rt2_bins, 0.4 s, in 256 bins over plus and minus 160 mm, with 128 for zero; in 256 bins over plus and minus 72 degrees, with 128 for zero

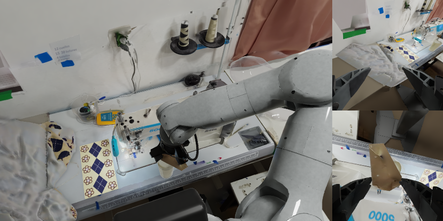R 340 -106 164, 14 3 -99, -20 98 0, 70. L 260 509 268, 71 -40 -59, -50 -86 -2, 79. Camera -2 9 892, 57 -18 -80, -31 -95 0

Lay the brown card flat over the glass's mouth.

0 126 132 127 128 128 128 50 128 128 128 128 128 128 0
